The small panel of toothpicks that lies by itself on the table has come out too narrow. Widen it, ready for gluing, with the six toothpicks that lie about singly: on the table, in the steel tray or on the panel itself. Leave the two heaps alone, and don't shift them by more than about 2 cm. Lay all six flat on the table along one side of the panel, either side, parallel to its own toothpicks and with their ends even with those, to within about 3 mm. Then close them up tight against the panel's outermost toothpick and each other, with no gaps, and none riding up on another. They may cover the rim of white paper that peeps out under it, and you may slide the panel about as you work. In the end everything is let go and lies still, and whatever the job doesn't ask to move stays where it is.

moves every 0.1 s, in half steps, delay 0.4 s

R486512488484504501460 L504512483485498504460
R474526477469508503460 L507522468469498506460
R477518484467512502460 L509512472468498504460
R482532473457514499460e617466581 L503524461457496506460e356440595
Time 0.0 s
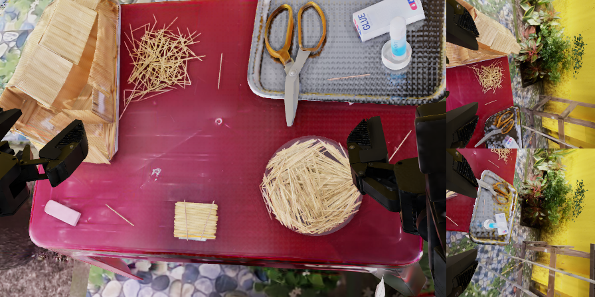C568 R512662310493557582600500509083e529652191 L401662318519557580597502476082e368653203

R470542460447514502467e679420582 L503532446448496508464e338416597
R470558448437516500477e715368600 L496544432439494511475e345400602
R477570442435514496488e687344617 L490554430437494514486e356380602
R477562445442514496500e629352623 L497546442447498514494e392380596
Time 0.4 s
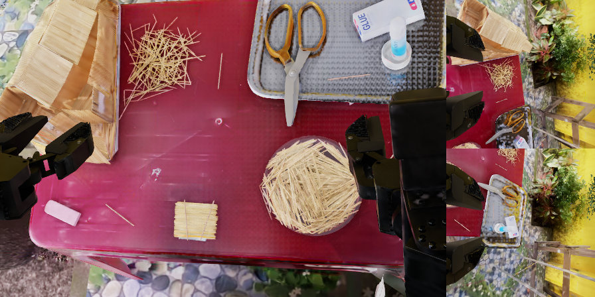C568 R507665307495567574600503505043e532653203 L404665314516567573597502477045e364652213

R481548458452514496500e570380617 L502534455459498510500
R477538467461510497500 L506528460463498508500
R475530476468508497500 L507524466467498509500e477430572
R479524481472506498500e497458568 L503518475474498509500e488444560
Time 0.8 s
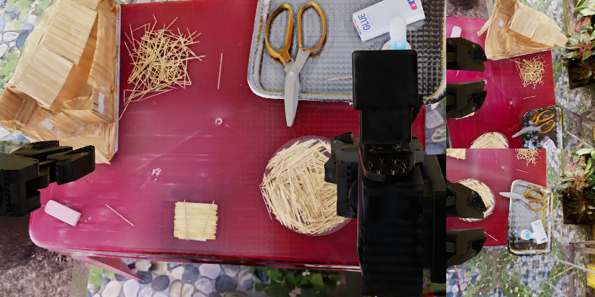C568 R500670302496585553600507497016e560637218 L405671305511586549598498481017e341638228

R487518486478506500500 L502514480479498505500
R493510495488504499500 L501508488488500504500
R490508493490502500500e495484525 L501508491491500503500e500482522
R488508492488502499500e496482527 L502508489489498502500e500482522
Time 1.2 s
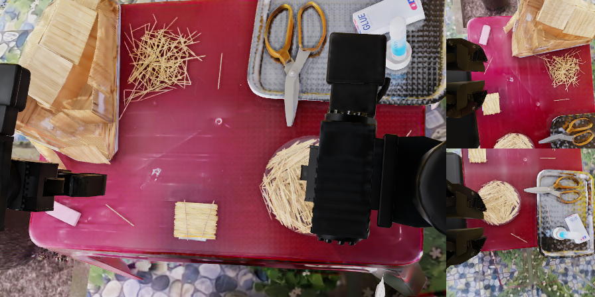C568 R494679293500598521599503485015e569618239 L406677295504598521599499483015e331620245

R492508494488504499500 L501508488489498502500
R492508494490504500500 L501506491489500502500
R493510493490504500500 L502506489489500502500
R490510490490502500500e496480524 L501506491491498503500
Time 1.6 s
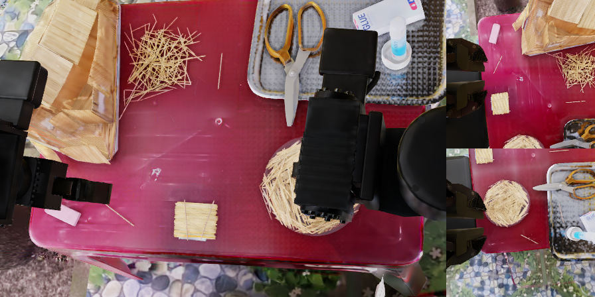C568 R492682291500599511598502482015e567615246 L407680292502599511599500484015e332616251

R492508494490502500500e497472525 L503506492492498502500
L502504497
Le500490507
Le498490506
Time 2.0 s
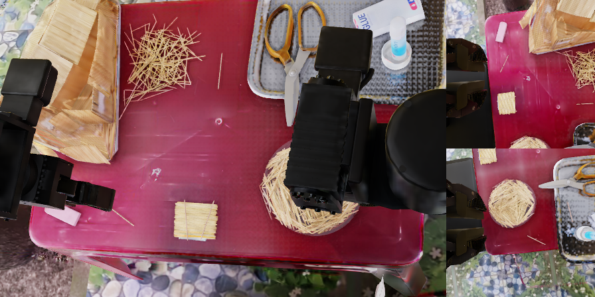C568 R490684289500600503598501480015e566614249 L407681290500600503599500484015e332614254

hold
hold
hold
hold
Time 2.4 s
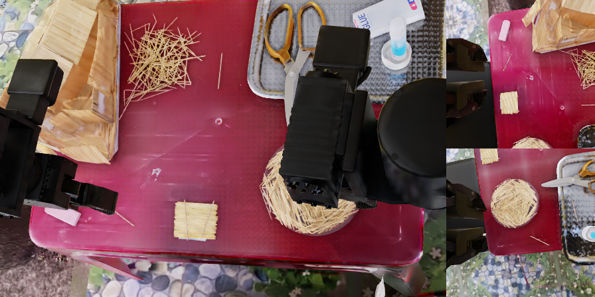C568 R489684289500600500598500479015e566611252 L408682289500600500599500485015e333613256

L516516499500504500500
L530532499
L544548496500508500500
L548554497499508502500e535520537
L542548495497508501500e530506538
L537544503500508500500
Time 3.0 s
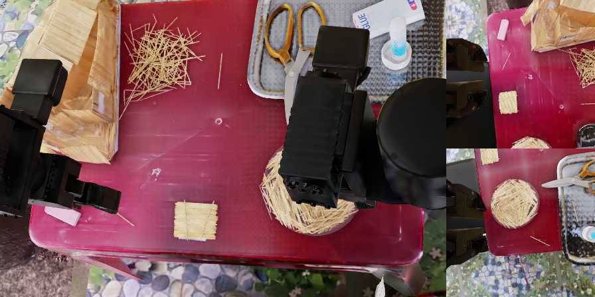C568 R489684288500600499598500479015e565611252 L409683289500600501599500484015e334614257

L542550502502508501500
L543548498500508500500
L542550495497508501500e539512532
L540550498499508502500e539506535
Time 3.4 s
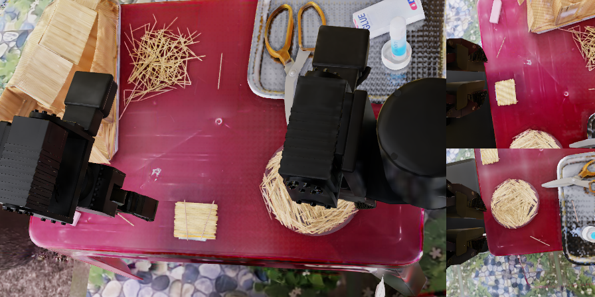C568 R489684288500600499598500479015e565611252 L419693289500600500598500479015e341619263

L535542502502508501500
L523530502
L514526500502504501500
L511528498e517496517
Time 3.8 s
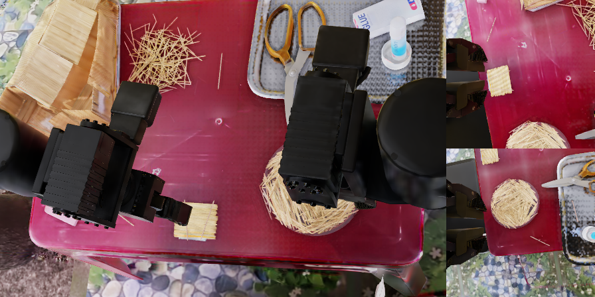C568 R489684288500600499598500479015e565611252 L428703288501600499596499473015e348623268

L509526497e516492519
L504518505501504503500
L505514503
L506514502
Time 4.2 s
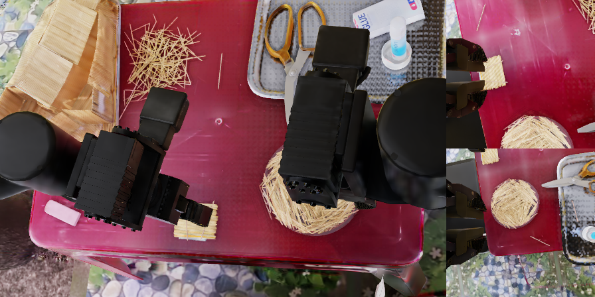C568 R489684288500600499598500479015e565611252 L433709288501600500595500470015e354625271

L506516502
L506516499500502500500
L504512498e508492513
L501508498e506490512
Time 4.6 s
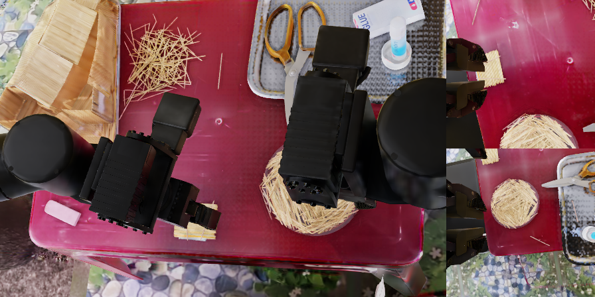C568 R489684288500600499598500479015e565611252 L434713289500600500595500469015e356624273

L499502504
hold
hold
hold
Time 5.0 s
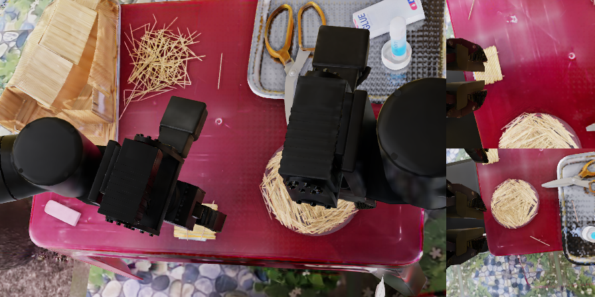C568 R489684288500600499598500479015e565611252 L435716288500600500595500468015e357624274

L500506500
L500512500
L500510500
L499512497
L501514498
L498512499
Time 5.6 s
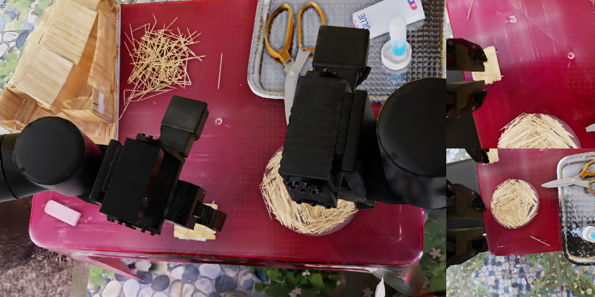C568 R489684288500600499598500479015e565611252 L435716289500600500595500468015e358624275

L498508499
L498506499e503492507
L499506497e503492509
L499504502
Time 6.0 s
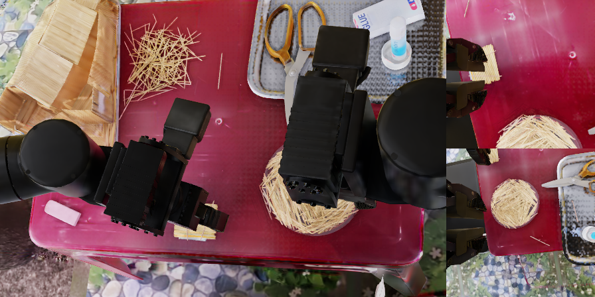C568 R489684288500600499598500479015e565611252 L435718289500600500595500468015e358624275

L502506501
L500506500
L500506500
L500506500
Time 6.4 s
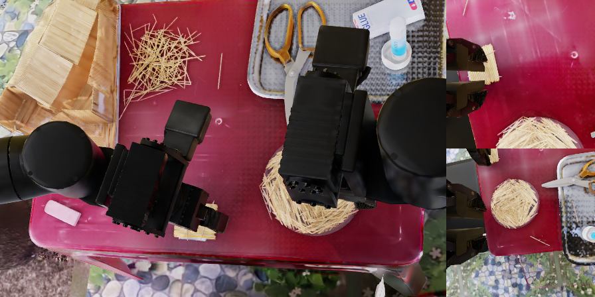C568 R489684288500600499598500479015e565611252 L435720288500600500595500468015e359624276

L498506499
L498506499
L498508499
L500500500
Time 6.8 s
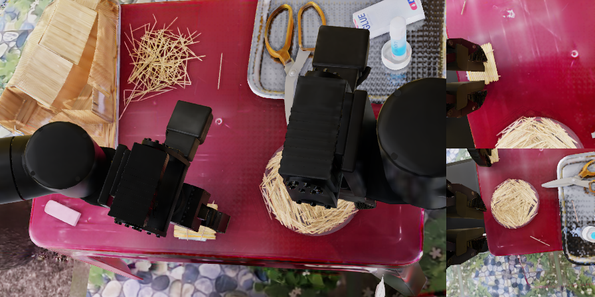C568 R489684288500600499598500479015e565611252 L435720289500600500595500468015e359624276

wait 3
L500502500500500500485
L500502500500500500485
L498502499500500500490
L497504498
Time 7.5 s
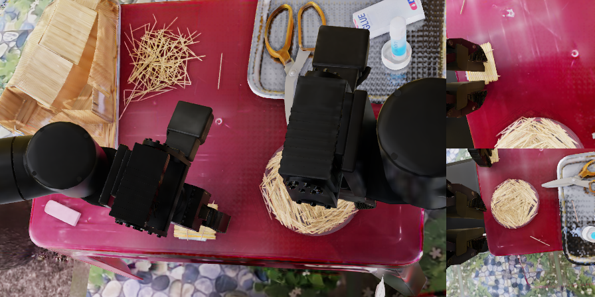C568 R489684288500600499598500479015e565611252 L435721289500600500595500468015e359624276

L497504498
L498502499
L498502499
L497504498
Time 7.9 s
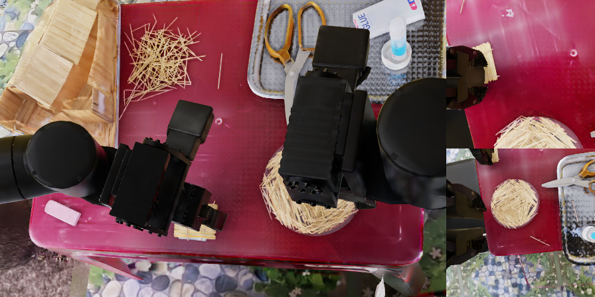C568 R489684288500600499598500479015e565611252 L436721289500600500595500468000e360624276

L497504498
L498502499
R500508517502484501500 L497494501500510500508
R502516536503468502500 L495484504500518500500
R507520546504464501500 L496484509500528500500
R507522549504464501500e483474539 L498488513500536500500
R506522548504464501500e479472544 L495492514502540501500
R512520550504464498500 L494494515502538501500
R508522545503464499500 L494496515502538501500
R509522547503464502500 L494496515503538499500
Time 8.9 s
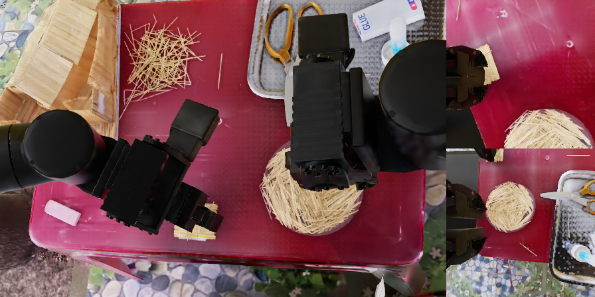C568 R489687294498600501600502498015e563611255 L435719289501600499590499457000e360622278

R510522546503464502500 L494496515503538499500
R509520547503466499500 L494496515502538501500
R504518547502466501500 L496498517502540501500e522496510
R503516548503464502500 L496498517502540501500e519496508
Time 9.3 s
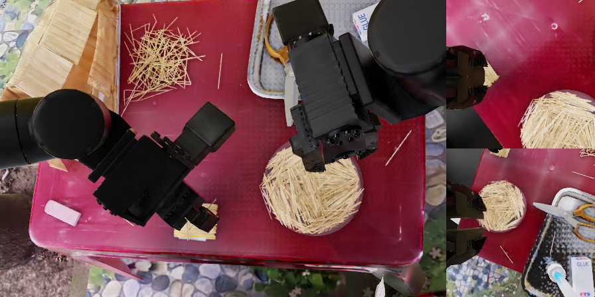C568 R489692304495600503596504529015e557607265 L434718291500600500572499430000e365618283

R504516547503464502500 L498498513500538500500
R501516544503464502500 L497496515500538500500
R500516542503466502500 L495498514502538501500
R499516540502464504500e484462523 L494498513502540501500
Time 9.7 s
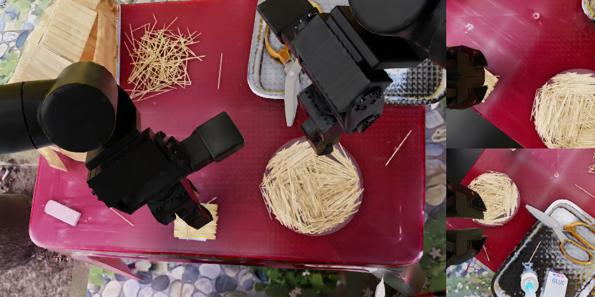C568 R490697313493600503584504554015e550607271 L433718293500600500549500413000e369615286

R498516538502462501500e486452524 L495500511502540501500
R509518540504462498500 L493500514503540499500
R507522539503462499500 L495504511503538499500
R512524540503462499500 L495508511502536501500
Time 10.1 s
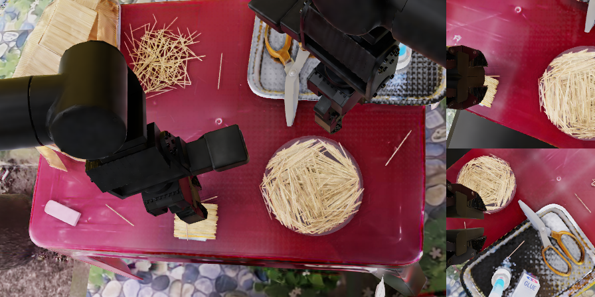C568 R491701322491599504569504572015e544607275 L432718295500600499527499404000e371613288

R510524538503464499500 L497510505502522501500
R510524538503464499500 L497506505502506501500
R508516523503480499500
R509518518502484501500
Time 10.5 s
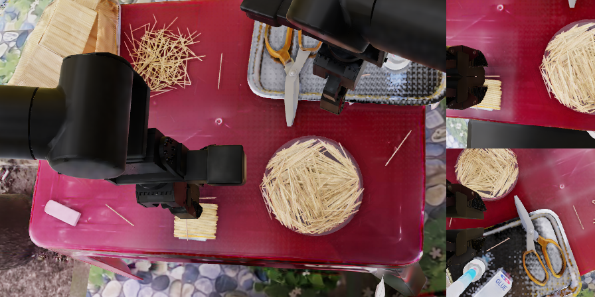C568 R490705331487599502543503590015e540599279 L432719297501600499495499400001e373606291

R504520522502478501500
R507522522503478499500
R505516511500488500500
R507516505500490500500
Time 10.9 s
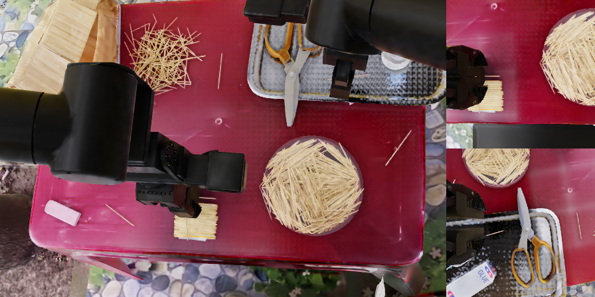C568 R490708338486599501522502597015e537598281 L431720298500600500490500401001e374605292

R505516503500488500500
R503518499500488500500
R503518502500490500500
R502518501500490500500
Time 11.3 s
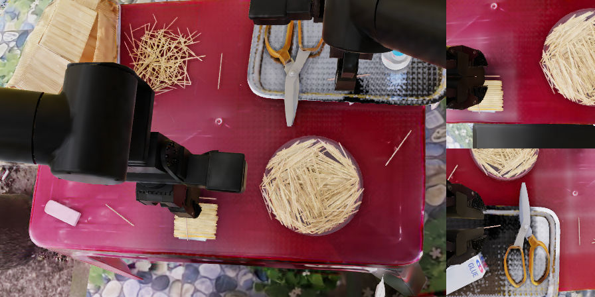C568 R491711342485599501510501600015e535599282 L431720298500600500489500401001e374605292

R503518502501488498500
R503514499500492500500
R504508498
R504504498
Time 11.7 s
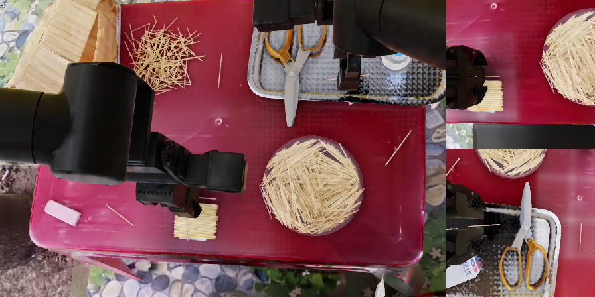C568 R491714343484599500501500600015e534601282 L431720298500600500490500401001e374605292

R504502498
R504502498
R504502498
hold
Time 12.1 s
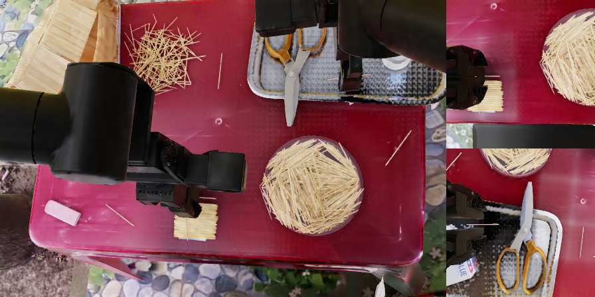C568 R491716343484599499497500600015e533602282 L431720298500600500490500401001e374605292

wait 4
L500500500500500500514
L500502500500500500506
hold
hold
hold
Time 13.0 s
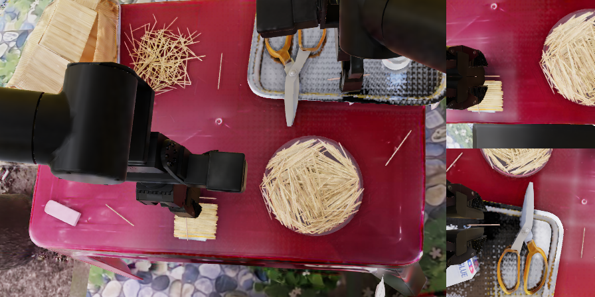C568 R491716343484599499497500600015e533602282 L431720298500600500490500401002e374605292

L499500497500500500505
L496492495500492500512
L496484492500482500511
L496486492500470500508
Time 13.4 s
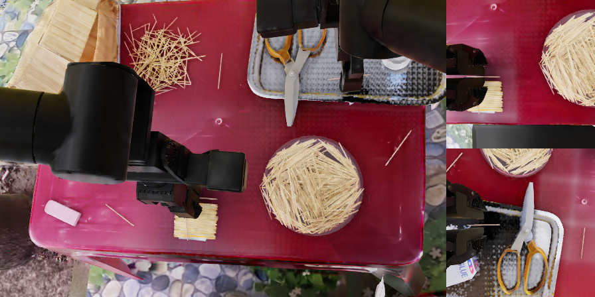C568 R491716343484599499497500600015e533602282 L431720298500600500490500401003e374605291

L500492493500464500500
L498498492498460499500
L498498492498460499500
L494498491497460501500e485516487
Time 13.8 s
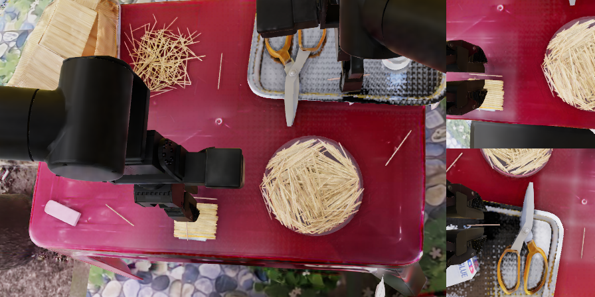C568 R491716343484599499497500600015e533602282 L431718297500600501499501400012e372607290

L497498491498460499500e485508490
L495500494500460500500
L493502493497462501500
L496500492498462499500
